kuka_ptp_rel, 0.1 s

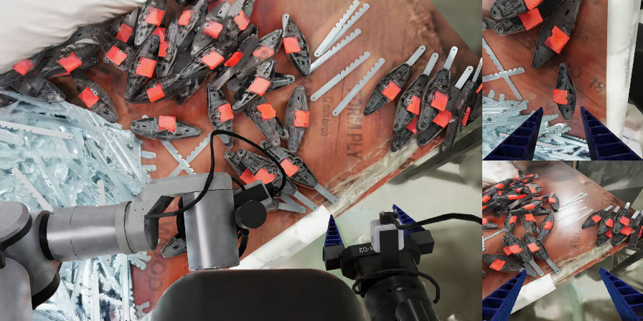R joints 48 -20 14 -144 -6 30 -87, 253 -217 153, 82 12 -55, 14 -99 -1, 103. L joints -49 26 -64 -113 41 104 69, 246 49 93, 9 4 -100, -90 -42 -10, 53. Camera 138 -14 1155, 21 -1 -98, -2 -100 0

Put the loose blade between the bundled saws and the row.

L: PTP_REL {A1 0.04, A2 -0.12, A3 0.02, A4 0.18, A5 0.06, A6 -0.07, A7 -0.03}
L: GRIP(54.3)
